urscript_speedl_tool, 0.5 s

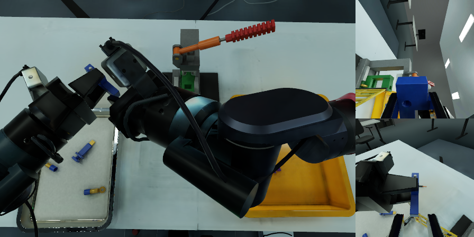R -98 331 147, -73 47 50, 61 10 79, 31. L -153 345 177, 63 10 77, 13 -99 2, 39. Camera 612, 1 96 29, 100 -1 0

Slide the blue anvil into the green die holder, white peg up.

speedl(in_tool([-0.020, -0.003, -0.004, -0.04, -0.08, 0.01]), a=5) # right
rq_move(83) # right
speedl(in_tool([0.000, 0.000, 0.000, 0.00, 0.00, 0.00]), a=5) # left
rq_move(255) # left
